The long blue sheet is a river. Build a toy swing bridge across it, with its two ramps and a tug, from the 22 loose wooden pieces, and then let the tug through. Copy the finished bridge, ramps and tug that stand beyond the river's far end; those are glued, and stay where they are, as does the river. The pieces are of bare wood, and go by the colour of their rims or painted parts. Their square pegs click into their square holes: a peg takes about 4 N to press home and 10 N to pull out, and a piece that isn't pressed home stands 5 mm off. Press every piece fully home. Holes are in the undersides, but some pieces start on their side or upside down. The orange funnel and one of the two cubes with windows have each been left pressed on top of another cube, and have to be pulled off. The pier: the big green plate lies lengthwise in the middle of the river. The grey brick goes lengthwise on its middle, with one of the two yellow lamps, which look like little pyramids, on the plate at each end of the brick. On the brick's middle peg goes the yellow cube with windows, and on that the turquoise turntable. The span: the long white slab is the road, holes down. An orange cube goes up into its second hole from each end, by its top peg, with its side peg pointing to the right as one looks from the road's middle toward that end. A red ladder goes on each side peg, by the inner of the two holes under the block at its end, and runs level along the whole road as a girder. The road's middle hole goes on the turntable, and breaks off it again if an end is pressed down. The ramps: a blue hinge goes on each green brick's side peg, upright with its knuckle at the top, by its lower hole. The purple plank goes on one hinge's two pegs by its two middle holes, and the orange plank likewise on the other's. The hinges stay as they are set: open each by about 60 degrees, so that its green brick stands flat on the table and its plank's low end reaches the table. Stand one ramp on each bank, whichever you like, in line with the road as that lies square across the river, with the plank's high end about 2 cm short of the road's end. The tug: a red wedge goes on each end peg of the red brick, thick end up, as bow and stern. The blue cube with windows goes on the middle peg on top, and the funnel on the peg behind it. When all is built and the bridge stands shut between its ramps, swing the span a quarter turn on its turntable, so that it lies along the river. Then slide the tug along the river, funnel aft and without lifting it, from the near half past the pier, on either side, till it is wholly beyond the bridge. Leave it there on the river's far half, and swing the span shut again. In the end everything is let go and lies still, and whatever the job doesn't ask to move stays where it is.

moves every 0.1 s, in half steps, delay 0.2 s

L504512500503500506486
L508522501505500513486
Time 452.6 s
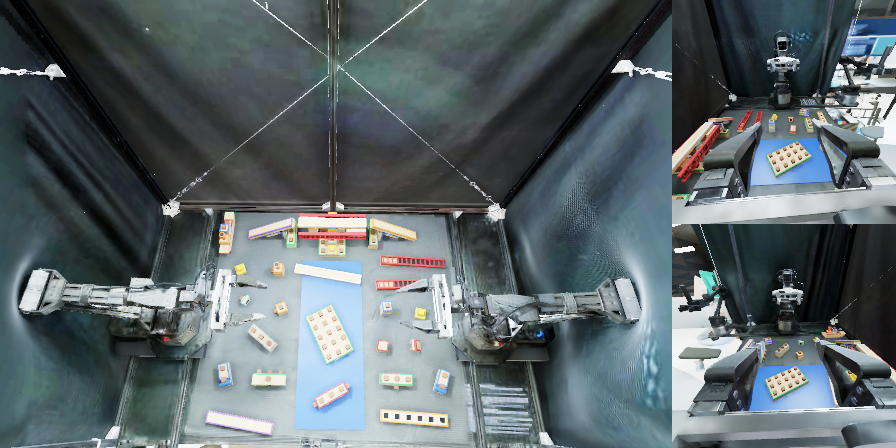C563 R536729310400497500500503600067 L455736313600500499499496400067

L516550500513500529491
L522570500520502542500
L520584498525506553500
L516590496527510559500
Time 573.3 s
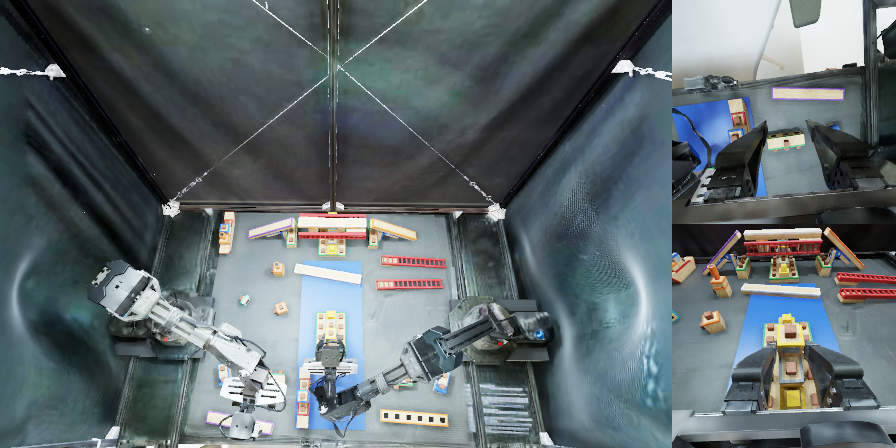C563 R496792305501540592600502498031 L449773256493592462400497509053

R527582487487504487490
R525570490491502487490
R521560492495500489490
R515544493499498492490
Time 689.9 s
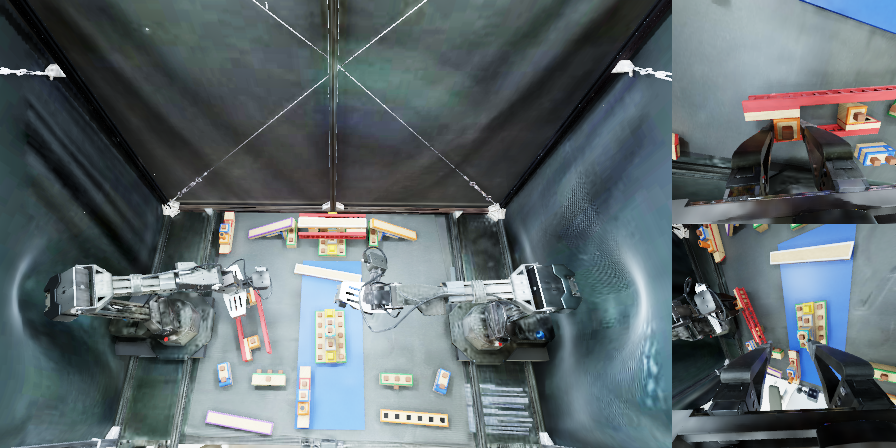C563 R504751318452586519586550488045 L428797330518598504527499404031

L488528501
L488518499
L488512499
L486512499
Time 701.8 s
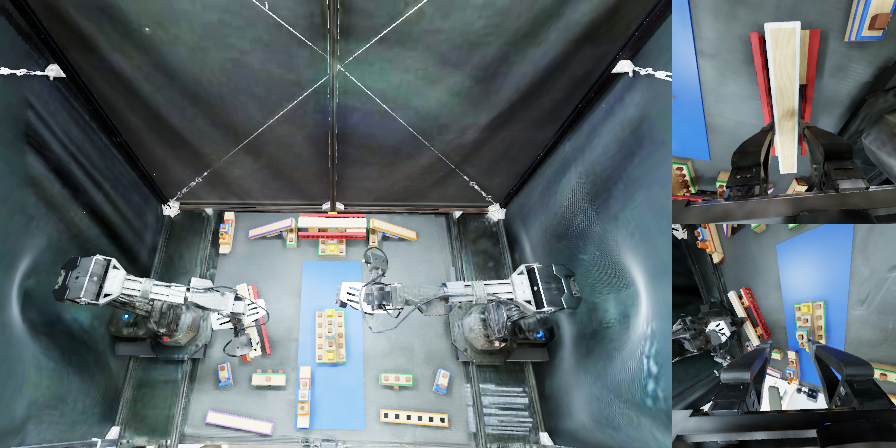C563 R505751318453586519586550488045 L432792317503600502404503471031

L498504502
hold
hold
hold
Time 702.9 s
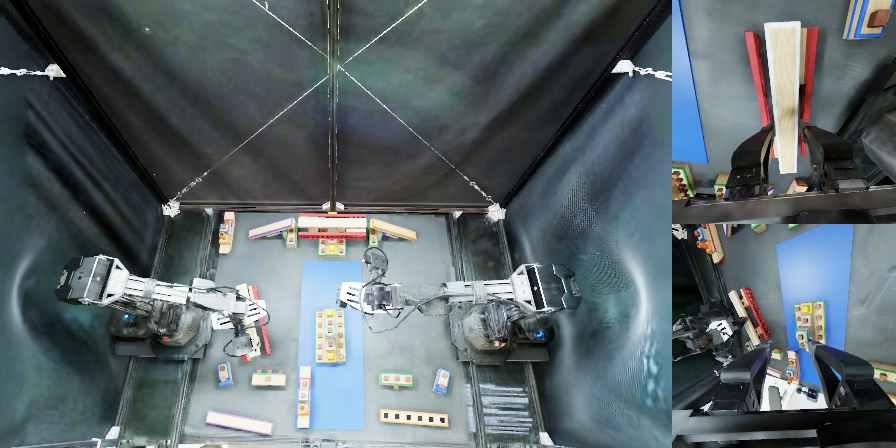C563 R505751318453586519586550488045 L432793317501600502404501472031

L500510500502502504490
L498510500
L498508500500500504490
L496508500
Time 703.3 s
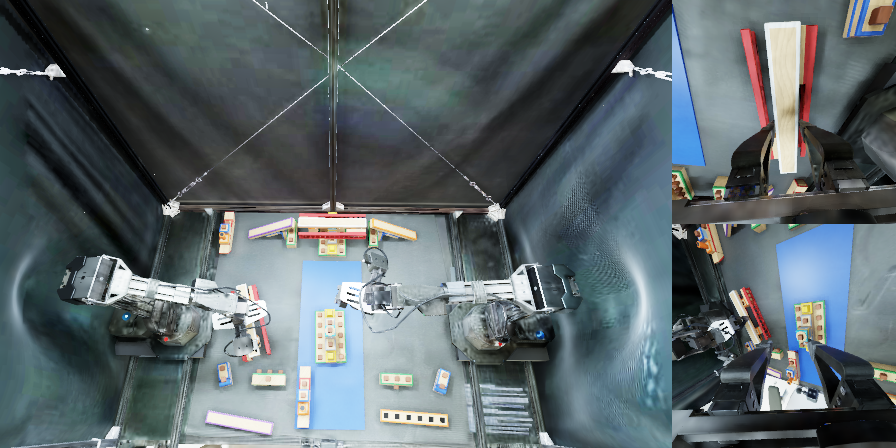C563 R505751318453586519586550488045 L431795317498600502404499472031

L498506500502500504490
L500504500
L498504500
L498512498498500500490
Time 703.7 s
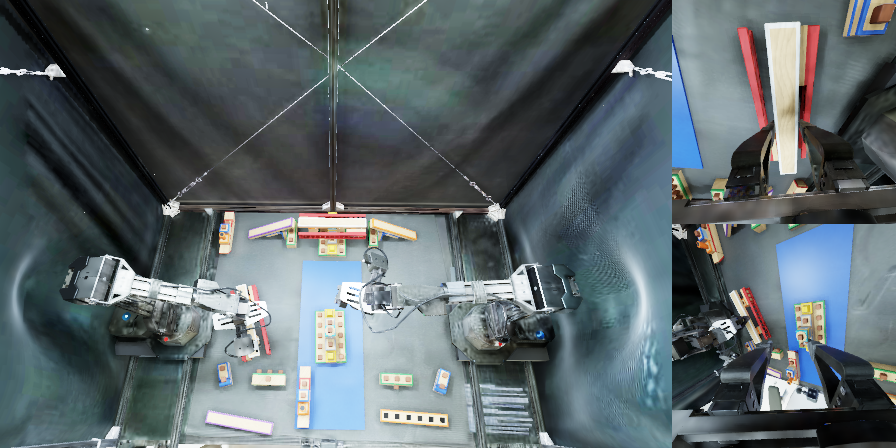C563 R505751318453586519586550488045 L431795317497600502404498472031

L496520498
L492526497496500498490
L488528497494498497490
L490518497
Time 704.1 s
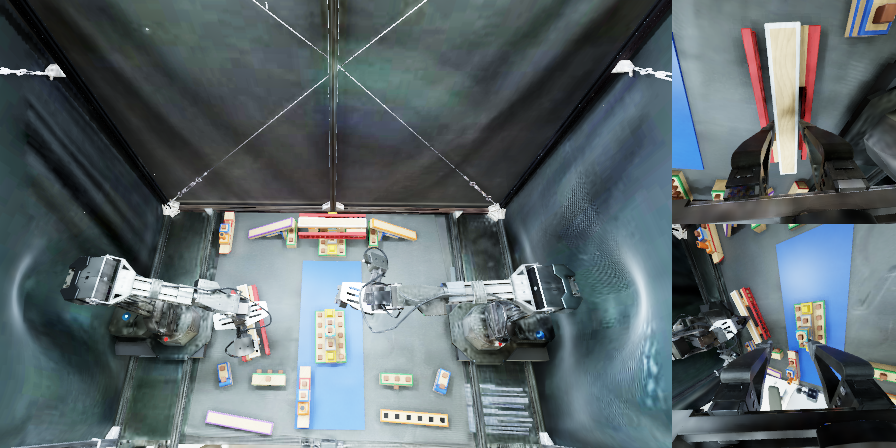C563 R505751318453586519586550488045 L431797317498600502404499473031

L492514497
L496508498
L500504500500500500490
L502500500
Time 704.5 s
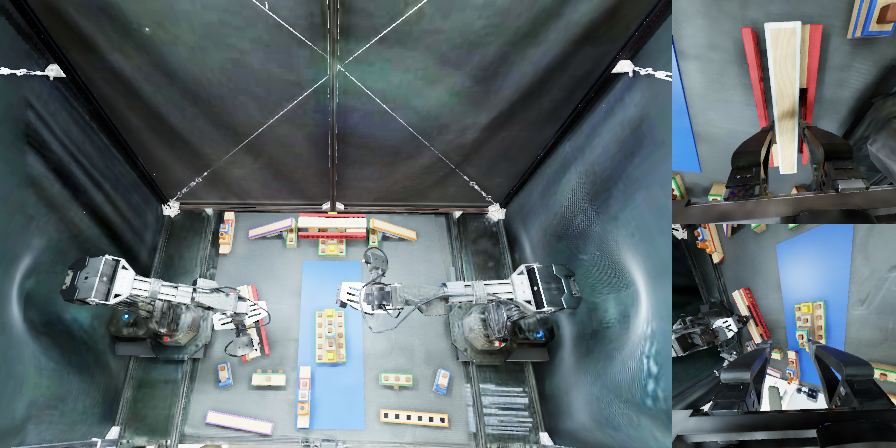C563 R505751318453586519586550488045 L431798317500600500404500472031

L504496500500502498490
hold
hold
hold
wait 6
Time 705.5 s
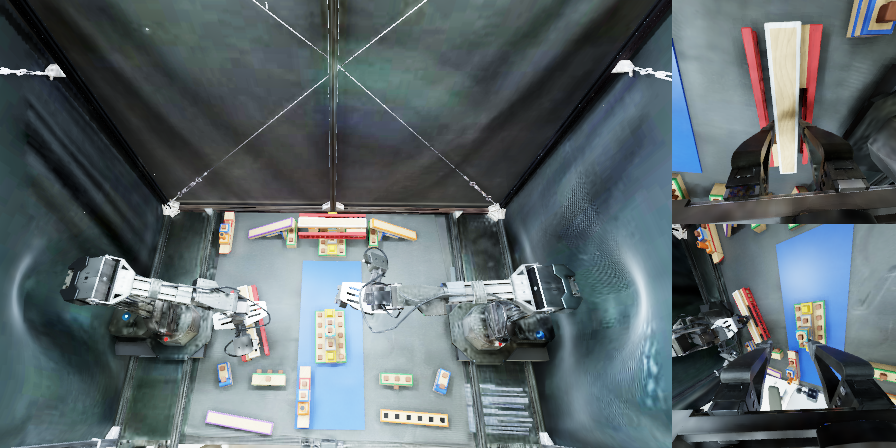C563 R505751318453586519586550488045 L431798317500600500404500473031

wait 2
R509504515500500498500 L508480499500498496490
R515506530502500496500 L512462499
R536514566505500490500 L508428499
R553518597507502487500 L504400498
R572526613508504483500 L533388495498484498490
R580528612506506480500 L559388492498466498490
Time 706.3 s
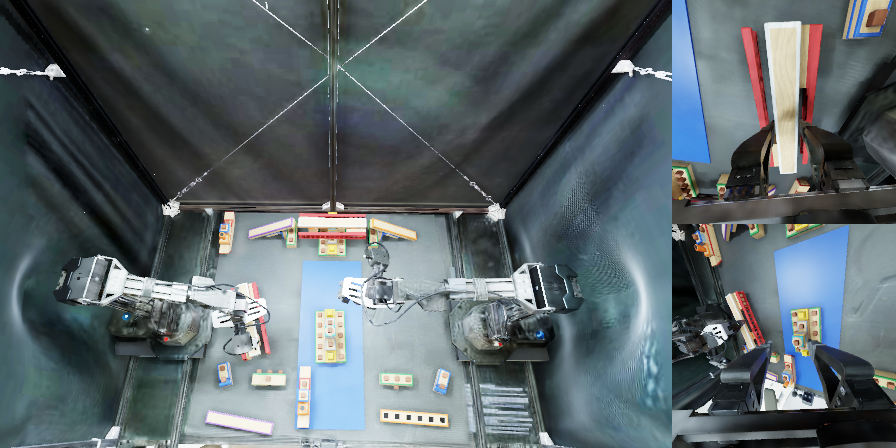C563 R510753329458588522589545491045 L433785317502600500404502472031

R574526589504504482500 L592410487498448500490
R566522571501504486500 L610434482496440502490
R548516547501502490500 L619454479496438502490
R533512531501502494500 L621462477498436502490
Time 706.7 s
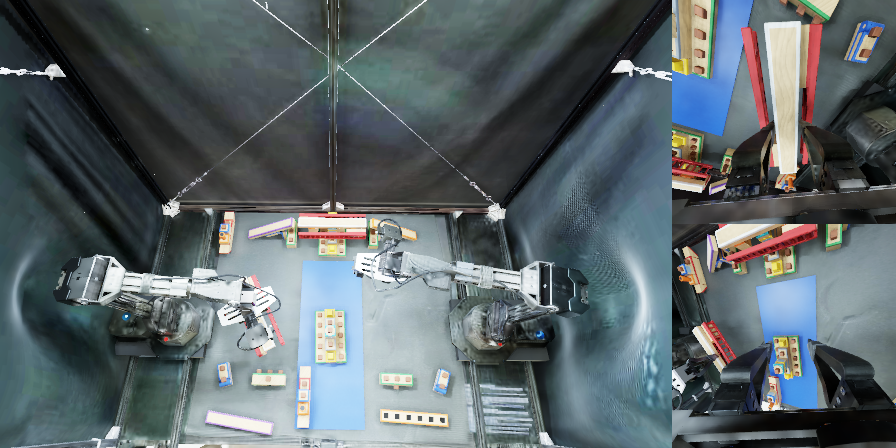C563 R521756343466590526592538490045 L446771316502600500415502447031

R519508514 L619470475498436500490
R511508507 L617476473498438500490
R506504503 L615482471498438500490
R506504503 L613490471498436500490
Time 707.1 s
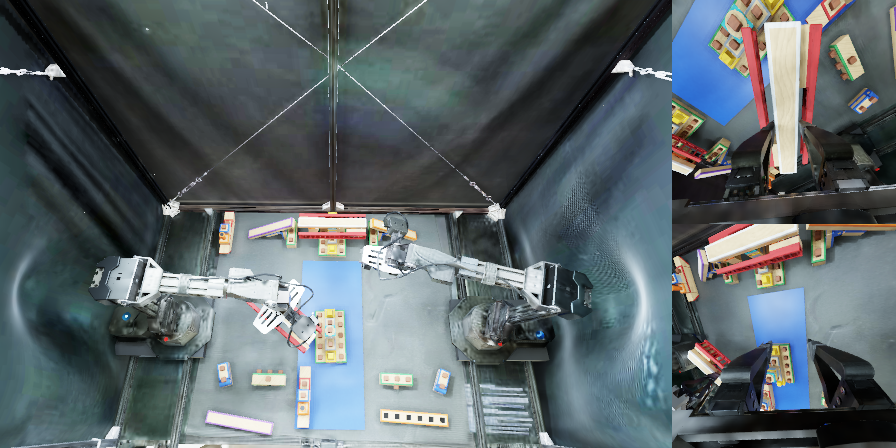C563 R524757347468591526593536490045 L466766313501600500444501417031

R506504503 L606494468498438500490
R504504502 L601498469498440498490
L585510472498450498490
L571520473498458498490
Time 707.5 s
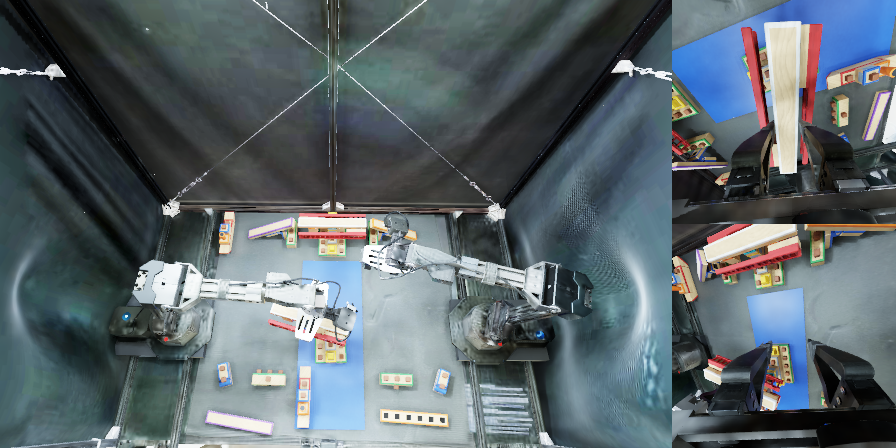C563 R525758347468591526593535490045 L485767309499600500482500402031

L542532480500474498490
L523538486500488496490
L511530489
L503526490
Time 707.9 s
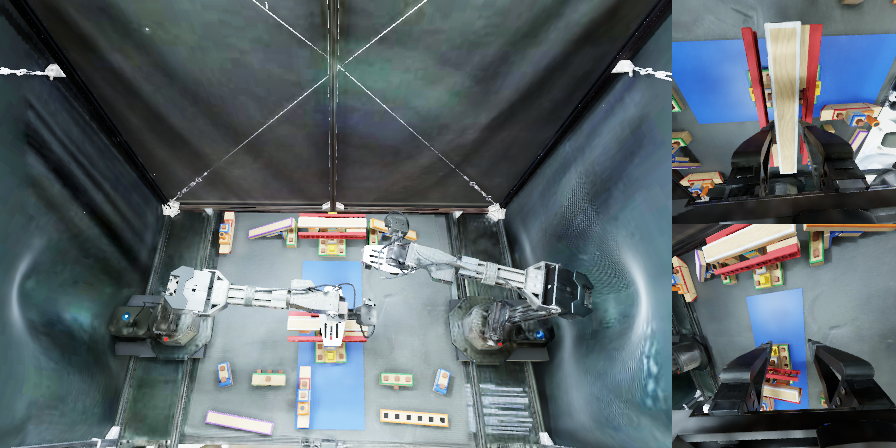C563 R525758347468591526593535490045 L494774306499600500500500400031

L499512492
L497502494
L497496494
L495496493
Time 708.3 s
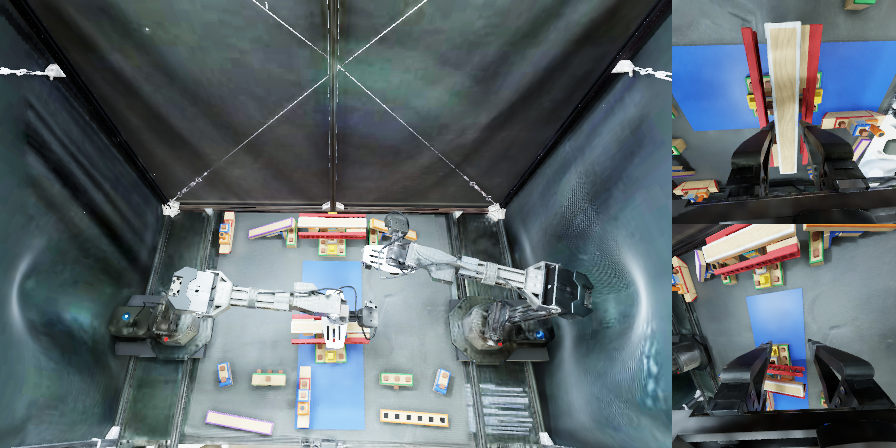C563 R525758347468591526593535490045 L494777306500600500501500400031

L497494494
L497494494
L499492494
L498494496
L498492498
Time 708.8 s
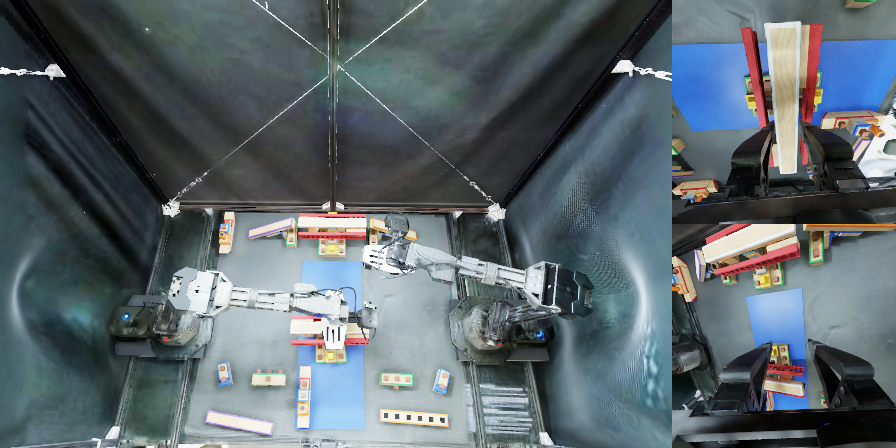C563 R525758347468591526593535490045 L494778305499600500501500400031

L500492502
L500490500
L500490500
L502492500
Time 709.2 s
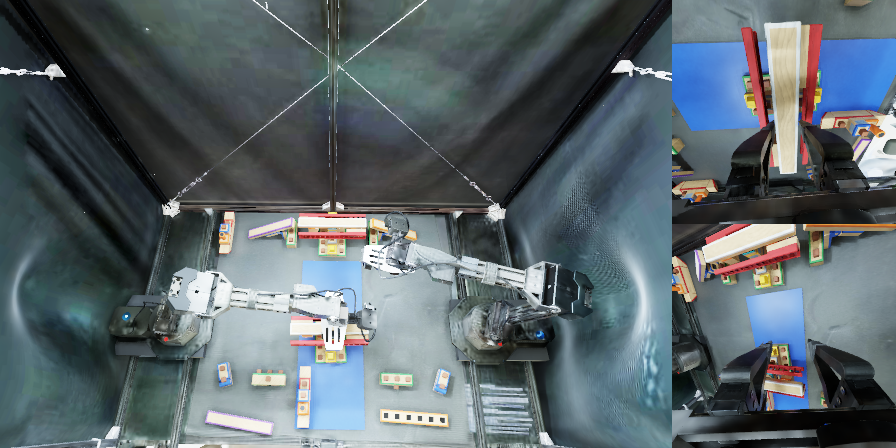C563 R525758347468591526593535490045 L494778305499600500501500400031

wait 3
L502498498
L504500498
L504502498
L504502498
L504506500
L504510498
L502514500500500502490
L500516498
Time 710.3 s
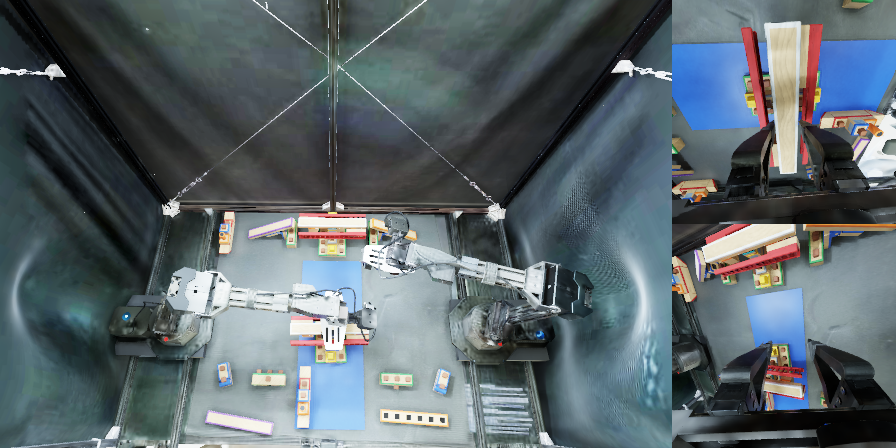C563 R525758347468591526593535490045 L494777305500600500501500400031

L500522500
L500524500501500506490
L496524500501500506490
L498522500
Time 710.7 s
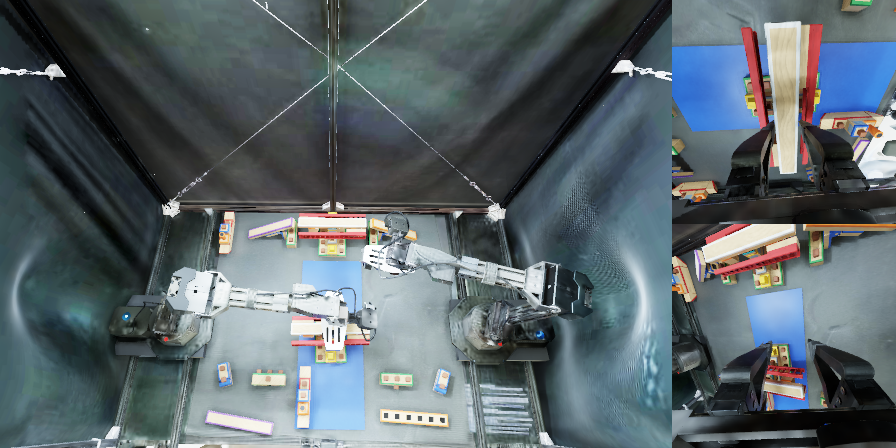C563 R525758347468591526593535490045 L494777305501600500501500400031

L498526500
L498532500
L494540499499500506490
L494546501501500506490
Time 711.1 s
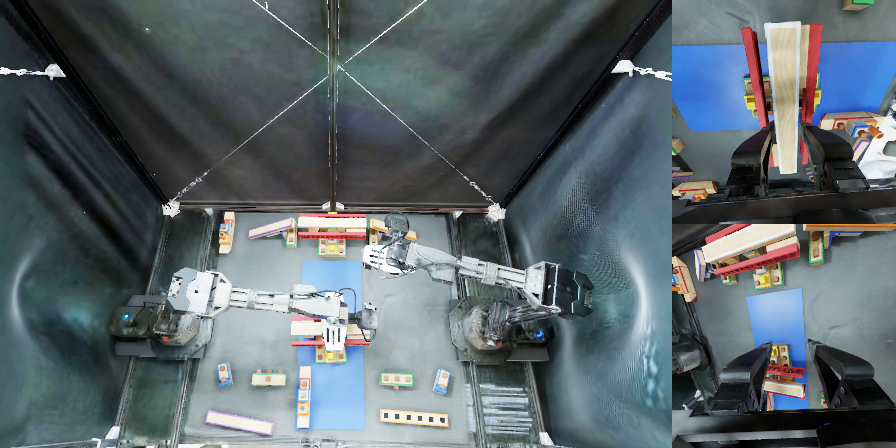C563 R525758347468591526593535490045 L494778305501600500501500400031

L492550501501500506490
L492546501499500506490
L492540499499500506490
L492536501501500508490
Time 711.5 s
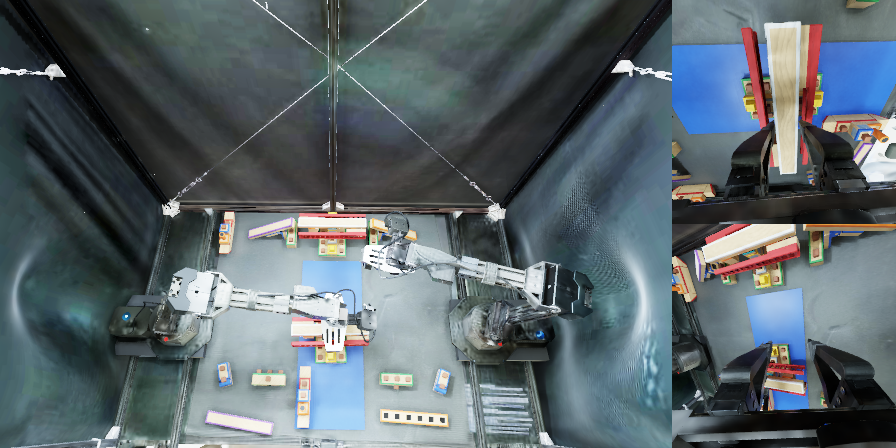C563 R525758347468591526593535490045 L494781305501600500501500400031

L496524502501500506490
L498512504502500504490
L500506500
L502498500500502502490
hold
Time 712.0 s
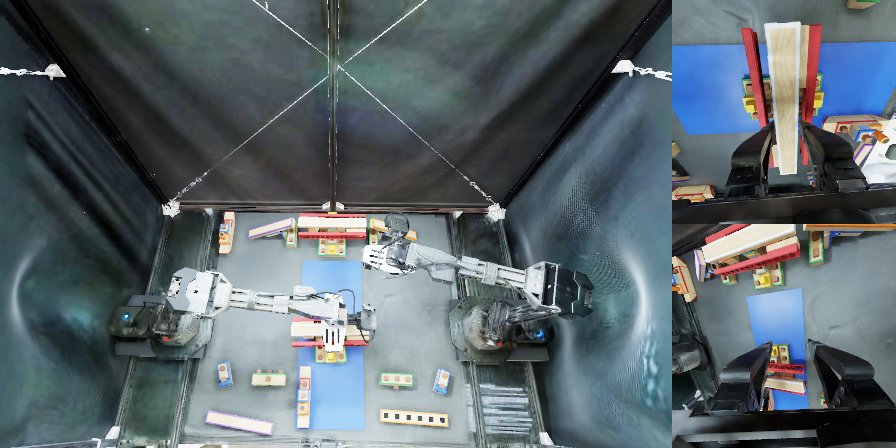C563 R525758347468591526593535490045 L494781305501600500501500400031

L506502501
L506502501
L504504500
L504506500
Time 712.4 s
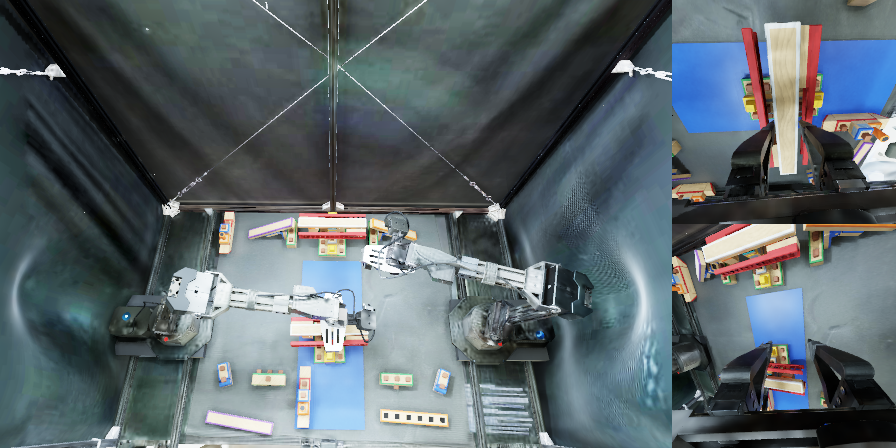C563 R525758347468591526593535490045 L494780305501600500501500400031

L502508498
L502504498
hold
hold
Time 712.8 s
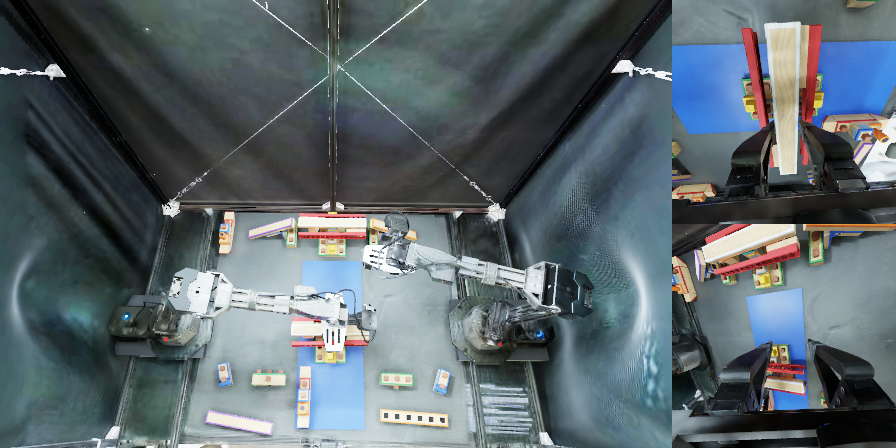C563 R525758347468591526593535490045 L494781305500600500501500400031

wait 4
L500500500500500500523
L500500500500500500523
L498500500500500500519
hold
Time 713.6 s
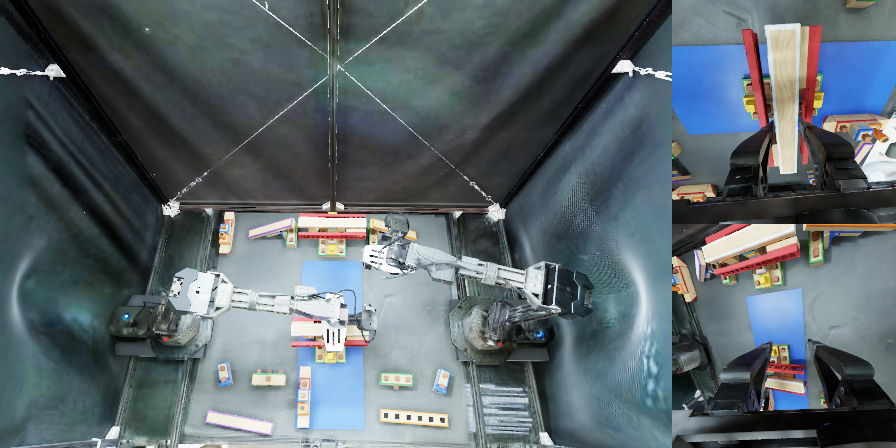C563 R525758347468591526593535490045 L495781305501600500501500400049

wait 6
L498502502
R499506486502496498509 L502478500500500498500
R499512472502492496509 L506456499500500496500
R500530436507478491505 L497442470
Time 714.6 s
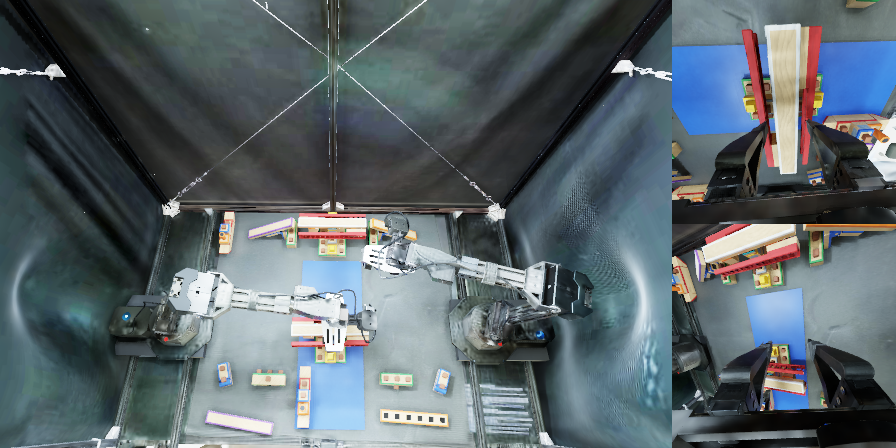C563 R525758347469591526593535490048 L494781305500600500501500400052

R503542404511468489500 L487436443499502494500
R510552376517458488500 L467462402499506494500
R519556367521452486500 L453486379498508496500
R531556364523446488500 L436510373498508498500
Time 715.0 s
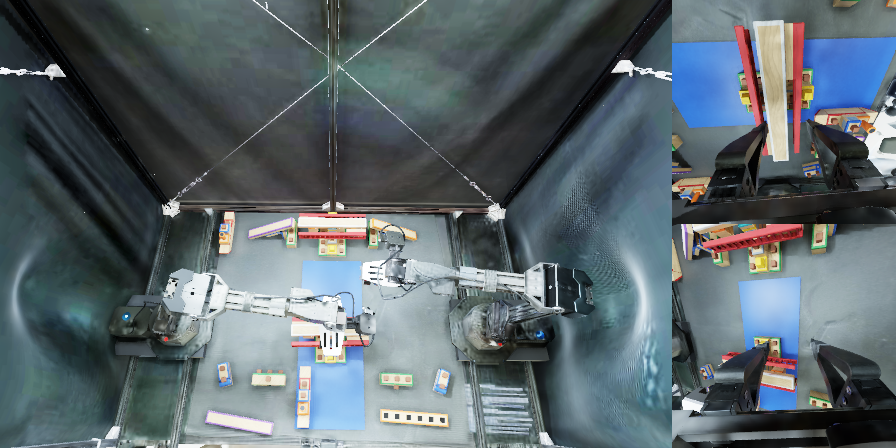C563 R526766330470591527595528511053 L490773295502600500499500400052

R541558369525442490500 L423522376500508500500
R552554374527440493500 L414526387500506500500
R558554379526436496500 L408524393500506500500
R565550390526434498500 L399528404500506502500
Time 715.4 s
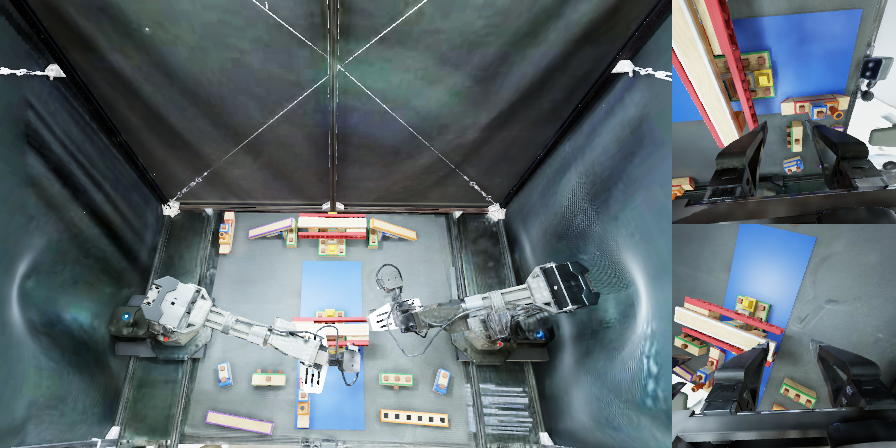C563 R533775307465589530587519546053 L477777273501600500494500400052

R568548398526434502500 L394530410500506502500
R571544410524434504500 L387532419500506502500
R572542416524432506500 L382534427500508500500
R575540429521432508500 L376534436502508500500
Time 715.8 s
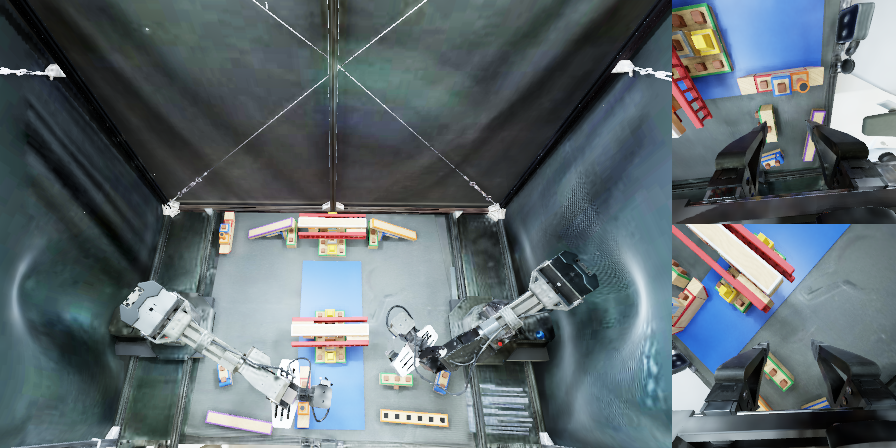C563 R542782291454585527565512575053 L460781259501600500491500400052

R577538435519432508500 L371534445502508500500
R571536449517436508500 L377534460502508502500
R566534456515440509500 L386532471500506500500
R541540472511454507500 L419546484
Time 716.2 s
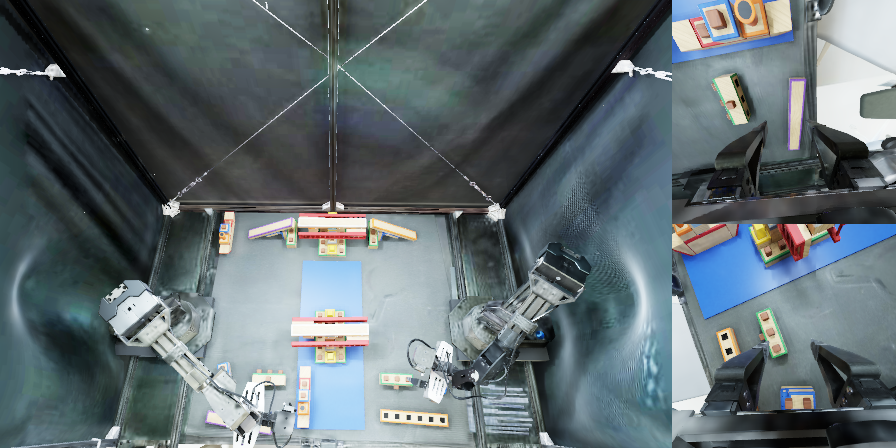C563 R555788278441580514529505596053 L438786248501600500485500401052

R520546482510466505500 L448554493502502500500
R498542496506482503500 L478552502
R494534503506490501500 L489544505
R495522508504496498500 L497532506
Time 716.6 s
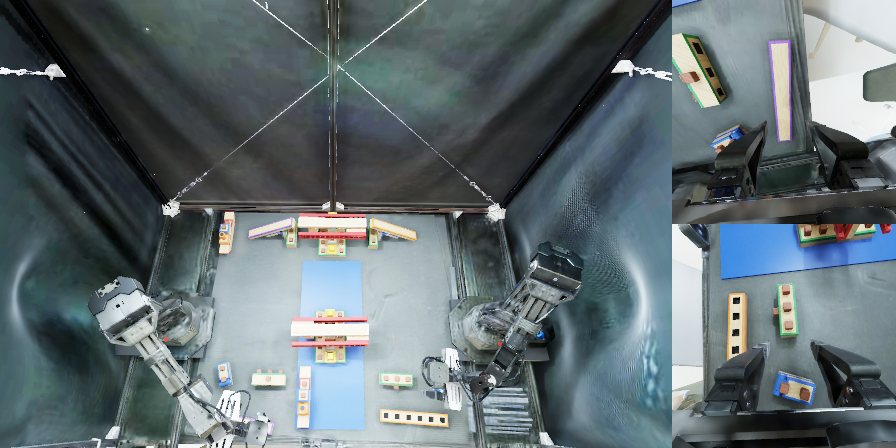C563 R559794273436577502506503600053 L427793245502600499483499401052

R497514510 L497522506
R501510510 L497518506
R503508510 L497516506
R503506510 L497516506506498505500
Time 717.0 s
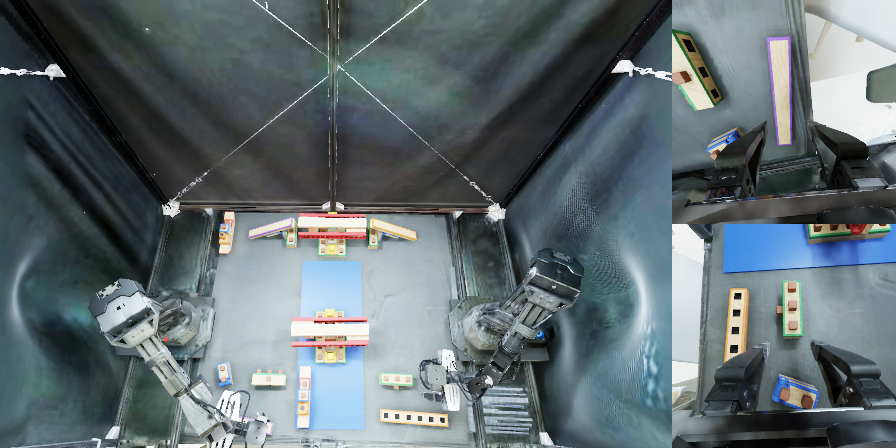C563 R558796272436577501504502600053 L427794246502600498483499401052

R503508510 L497516506
R501506508 L498512504
R502502504 L500506502
R500500504
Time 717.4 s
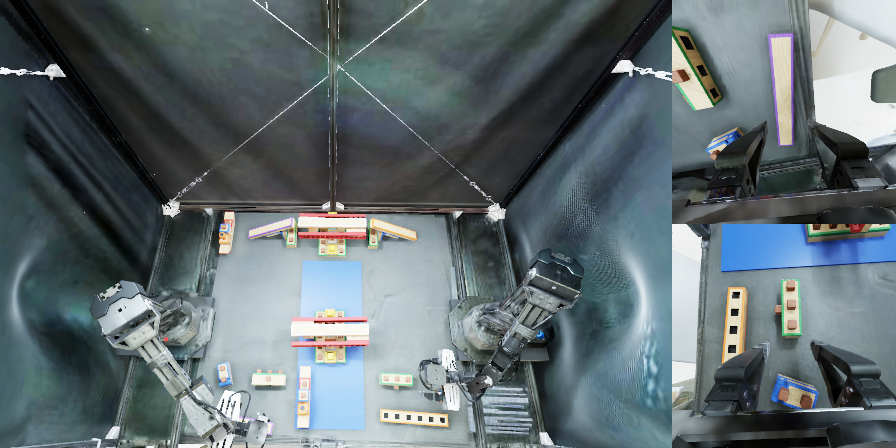C563 R558797273436577502505502600053 L427796246501600501483501401052

hold
hold
hold
hold
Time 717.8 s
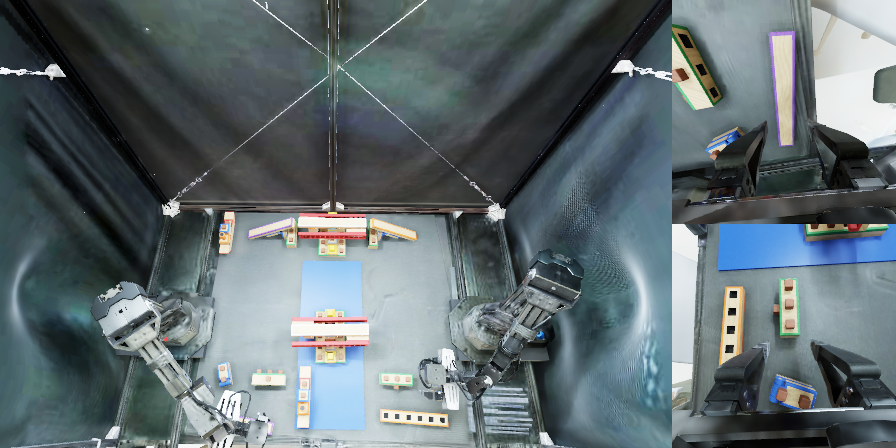C563 R558797274436577503505501600053 L426796246500600501484501401052

R492510501 L500512500
R482520502 L502524498
R474534504 L502540498498500498500
R468540503 L502554502
R474534502 L498546502
R482524500 L500534504
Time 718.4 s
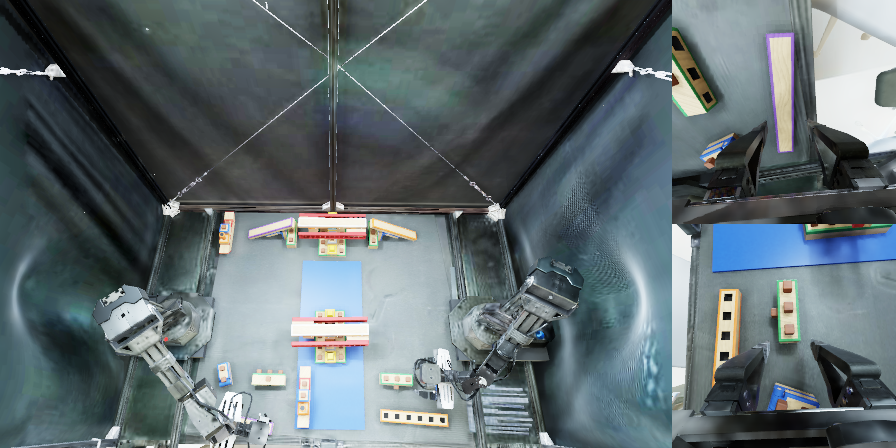C563 R554802274436577503506501600053 L427802245501600500484500401052

R490510497 L498518504
R494502497 L497510506
R496498496 L497504506
R496498496 L497504506
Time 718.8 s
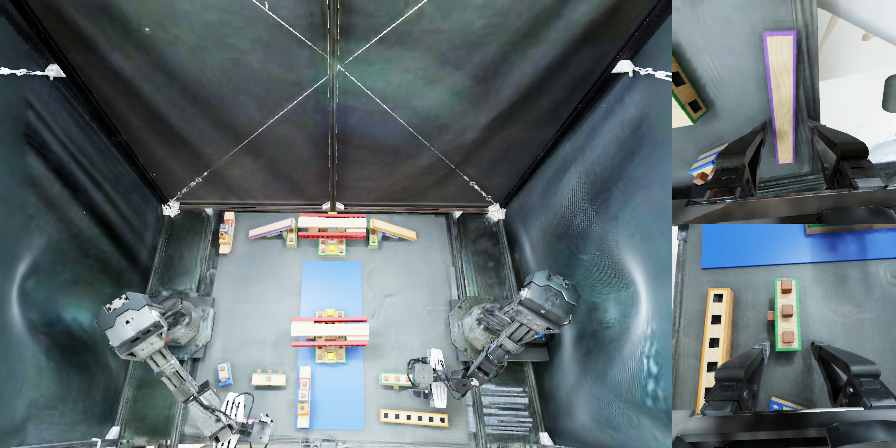C563 R552805275437577503505500600053 L427805245501600500484500401052

R496498496 L497504506
R496498496 L498504504
R496496496 L498502504
R498496496
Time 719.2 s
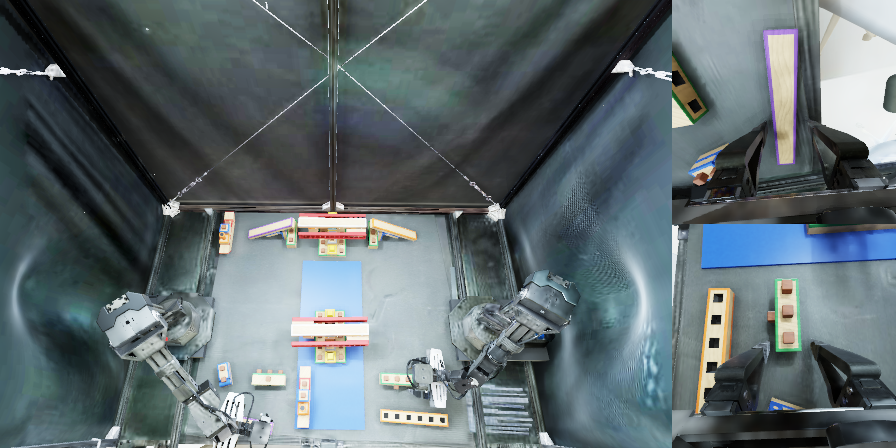C563 R552805275437577503505500600053 L427806246501600500484500401052

R498496498
hold
R498498496
hold
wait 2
